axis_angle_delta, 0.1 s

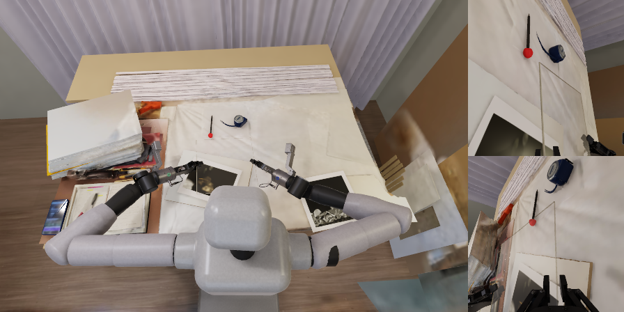R 427 -59 77, 65 64 -41, 4 -56 -82, 13. L 407 184 83, 54 -71 -46, 4 -52 85, 16. Camera -149 19 1083, 52 1 -86, 1 -100 -1

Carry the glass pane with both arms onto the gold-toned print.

right position: -0.5 1.7 0.1; rotation: 0.02 0.03 1.00 2.4; gripper: 0.9
left position: -1.2 0.8 0.0; rotation: 0.02 0.00 1.00 1.3; gripper: 1.0
